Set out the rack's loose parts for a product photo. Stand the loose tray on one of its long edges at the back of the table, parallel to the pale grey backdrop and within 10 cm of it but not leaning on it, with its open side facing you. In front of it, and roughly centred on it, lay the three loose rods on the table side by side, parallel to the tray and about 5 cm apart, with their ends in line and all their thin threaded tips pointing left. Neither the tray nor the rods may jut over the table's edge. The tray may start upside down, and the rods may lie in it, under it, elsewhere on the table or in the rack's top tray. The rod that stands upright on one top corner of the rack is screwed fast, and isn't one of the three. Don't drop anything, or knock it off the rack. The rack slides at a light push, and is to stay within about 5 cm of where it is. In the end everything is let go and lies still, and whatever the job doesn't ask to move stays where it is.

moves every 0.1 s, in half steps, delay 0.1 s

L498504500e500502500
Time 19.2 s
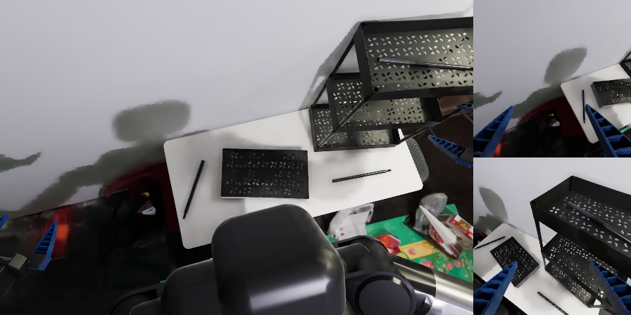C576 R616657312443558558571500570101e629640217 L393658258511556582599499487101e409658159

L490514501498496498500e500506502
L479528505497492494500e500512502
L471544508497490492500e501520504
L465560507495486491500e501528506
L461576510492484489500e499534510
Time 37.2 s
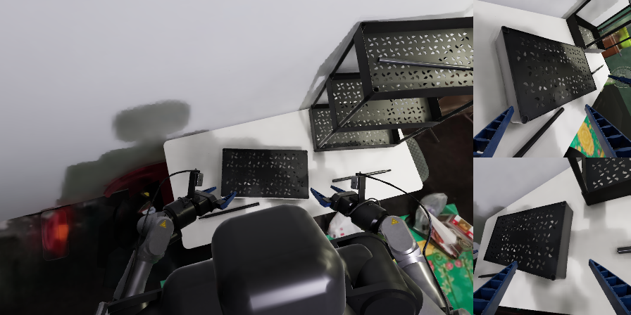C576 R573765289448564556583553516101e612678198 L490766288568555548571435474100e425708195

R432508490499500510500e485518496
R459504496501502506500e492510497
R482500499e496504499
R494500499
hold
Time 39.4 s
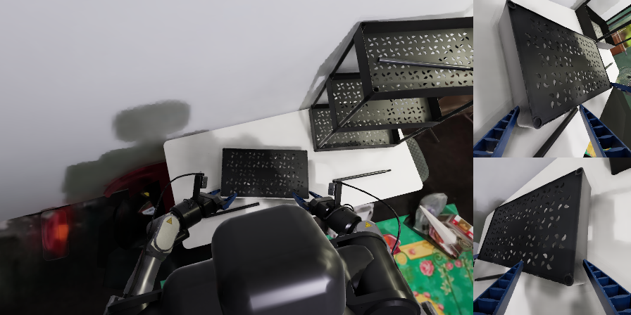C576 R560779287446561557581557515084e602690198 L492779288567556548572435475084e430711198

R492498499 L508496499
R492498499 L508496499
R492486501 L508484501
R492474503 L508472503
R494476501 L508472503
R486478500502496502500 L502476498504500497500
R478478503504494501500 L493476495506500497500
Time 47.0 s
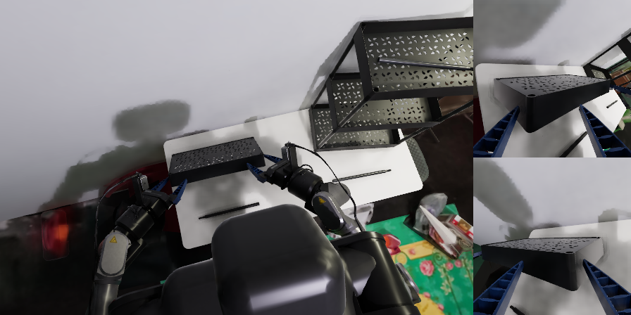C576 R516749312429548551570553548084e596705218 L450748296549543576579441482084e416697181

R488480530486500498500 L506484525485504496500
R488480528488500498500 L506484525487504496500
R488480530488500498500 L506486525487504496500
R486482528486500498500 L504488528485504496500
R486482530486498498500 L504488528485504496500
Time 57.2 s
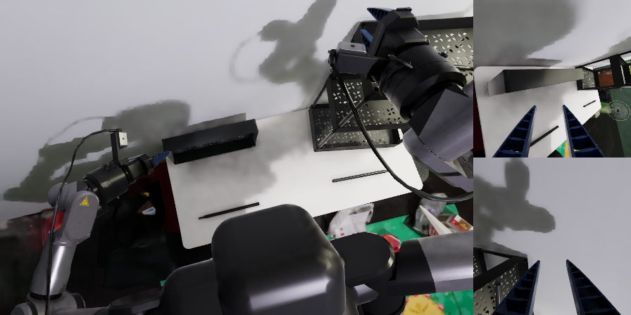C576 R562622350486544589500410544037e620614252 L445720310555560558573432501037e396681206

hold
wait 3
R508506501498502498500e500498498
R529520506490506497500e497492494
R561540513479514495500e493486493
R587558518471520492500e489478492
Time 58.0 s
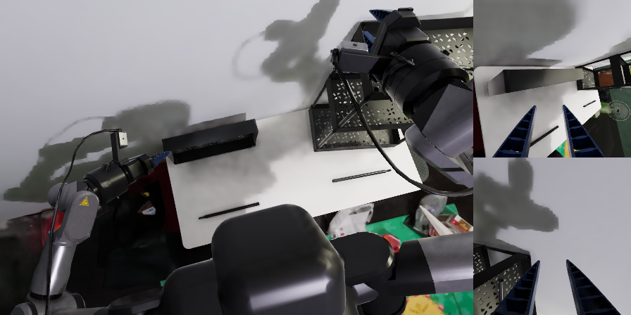C576 R566625351489549587500413549037e620612251 L445720310555560558573432501037e396681206

R605568513462524491500e482470490
R620572503458526490500e477462493
R622570494456526490500e469458498
R619564487456526492500e463456507
R611552482456524492500e456456517
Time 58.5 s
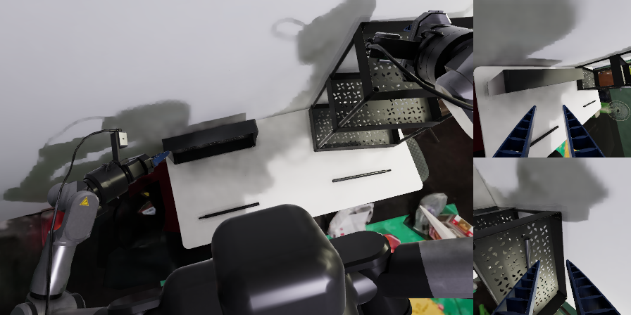C576 R592641351509576565506435576037e614604250 L445720310555560558573432501037e396681206

R596540480461520494500e449458528
R577528485465516495500e446462534
R561518489471512494500e446470542
R542510498475506496500e446478546
R527508504479502495500e448486548
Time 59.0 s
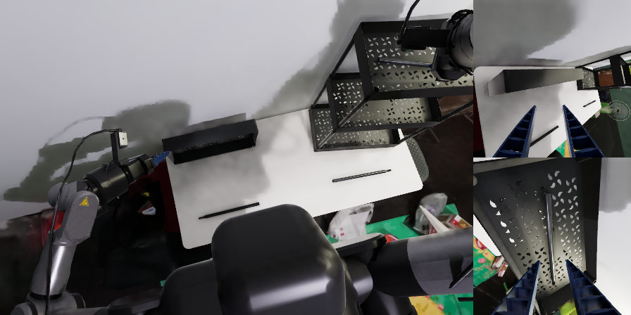C576 R611649348519591537513461591037e602595257 L445720310555560558573432501037e396681206

R516506512485502496500e454492545
R506504513490500497500e463498540
R502504512492498497500e472502530
R499504508e483502519
R501502504e493500507
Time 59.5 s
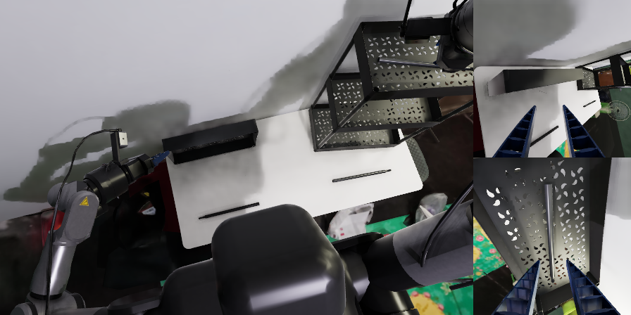C576 R614650350520594527512470595037e593593267 L445720310555560558573432501037e396681206

hold
hold
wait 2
R500512502500498500491
R501524504500498500491
R503530506500500500495
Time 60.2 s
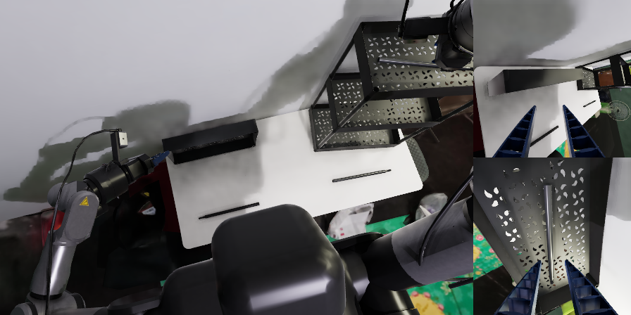C576 R614651351520594527511471595031e592594268 L445720310555560558573432501037e396681206

R505530505
R505532505
R504522501e492498503
R502522502e491498505
R505524505
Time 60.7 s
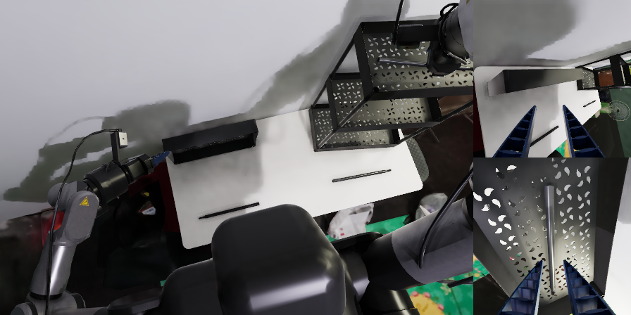C576 R614658352520594527511470595029e592594268 L445720310555560558573432501037e396681206

R505532505
R505532505
R505532503
R504522501
R503522504
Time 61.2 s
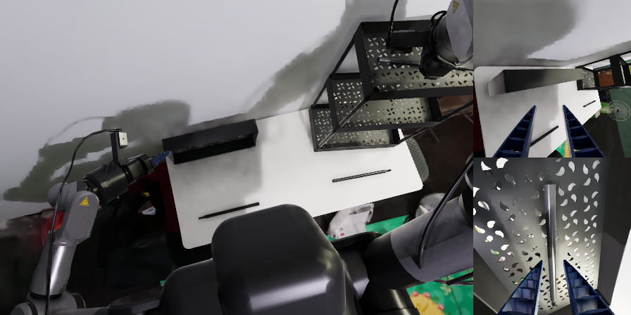C576 R614664354520594527511470595029e592595270 L445720310555560558573432501037e396681206

R503526508
R503520504
R500508502500498500471
R500502500500498500471
R500502500500500500484
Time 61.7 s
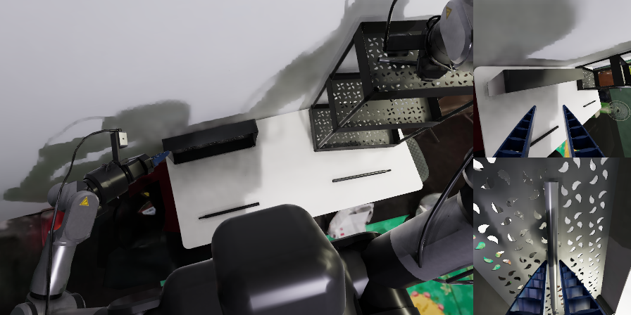C576 R615668355520594527511471595014e593596271 L445720310555560558573432501037e396681206

R500502500500500500489
R500500500500500500489
R500500500500500500489
R500488498
R499478496
R498468498
R498466498
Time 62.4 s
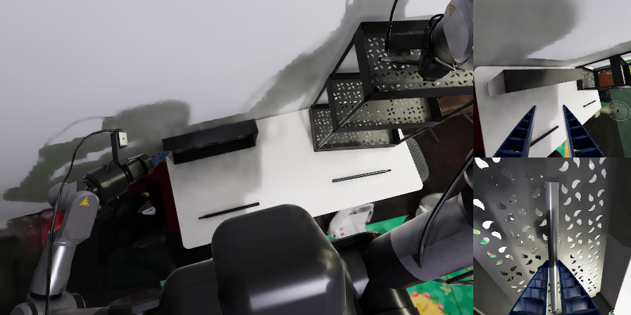C576 R615666354521594526511471595012e593596270 L445720310555560558573432501037e396681206

R498476500
R497478496
R497474492
R499468492
R501468492
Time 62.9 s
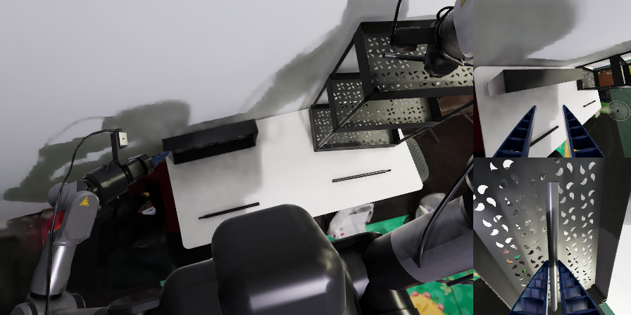C576 R614659353520594527510471595012e592595269 L445720310555560558573432501037e396681206

R499468492
R499474494
R499476494
R501474490
R500470488e483486492
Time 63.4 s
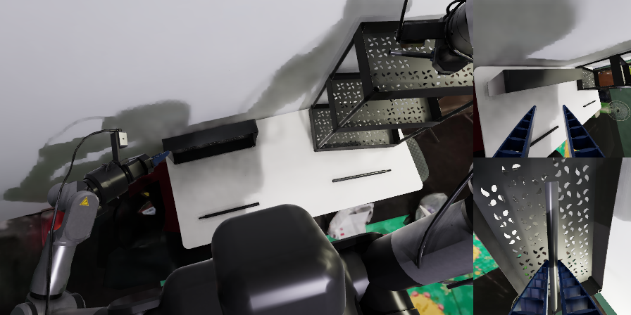C576 R614653351520594527510471595012e591593267 L445720310555560558573432501037e396681206

R498468488e481486493
R503474493
R502488498
R502496498
hold
